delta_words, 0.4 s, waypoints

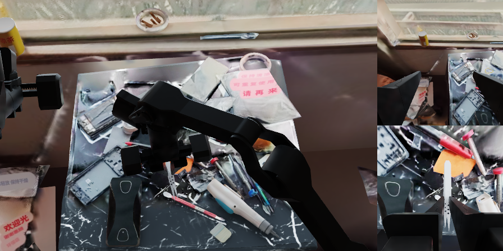R -44 937 539, 5 100 -2, 98 -4 19, 5. L -325 709 595, -7 62 78, 100 2 8, 86. Camera 1000, 0 82 58, 100 0 0

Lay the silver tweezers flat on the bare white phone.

R right 155 up 1 away 37 tipnear 1 ccw 17 close 5 L right 0 open 1
